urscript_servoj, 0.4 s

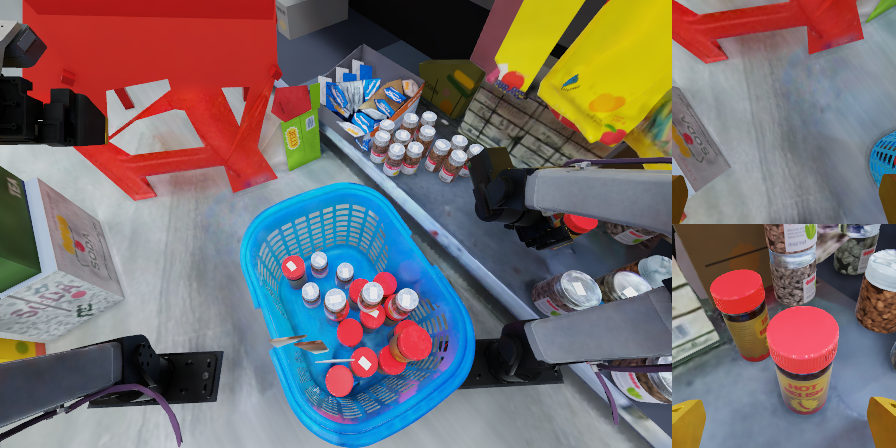R joints 3 90 41 -33 68 86, 255 -450 234, 11 -93 -36, -99 -8 -8, 80. L joints 12 77 98 -83 6 11, 277 351 435, 47 0 -88, -2 -100 -1, 93. Camera -13 8 694, 49 -4 -87, -4 -100 2
servoj([0.0500, 1.5633, 0.7242, -0.5818, 1.1948, 1.4964]) # right
rq_move(37) # right
servoj([0.2019, 1.3451, 1.7100, -1.4508, 0.0965, 0.1973]) # left
rq_move(0) # left

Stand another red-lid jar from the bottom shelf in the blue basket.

servoj([0.0455, 1.5581, 0.7157, -0.6575, 1.2137, 1.4895]) # right
